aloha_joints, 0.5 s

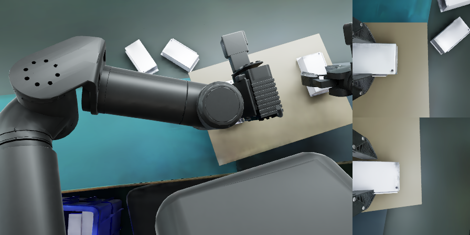R joints 67 -74 -46 -134 -104 39 -38, 324 -362 128, 43 3 -90, 7 -100 0, 52. L joints -79 4 -106 -110 153 -24 83, 300 -121 127, 18 1 -98, 7 -100 1, 52. Camera 148 47 867, 18 -4 -98, -21 -98 0
[-1.375, 0.071, -1.858, -1.916, 2.666, -0.427, 1.451, 0.48, 1.178, -1.299, -0.811, -2.339, -1.819, 0.689, -0.671, 0.48]

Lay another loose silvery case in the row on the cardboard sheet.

[-1.370, 0.065, -1.863, -1.907, 2.665, -0.428, 1.450, 0.62, 1.181, -1.308, -0.798, -2.332, -1.818, 0.683, -0.669, 0.58]
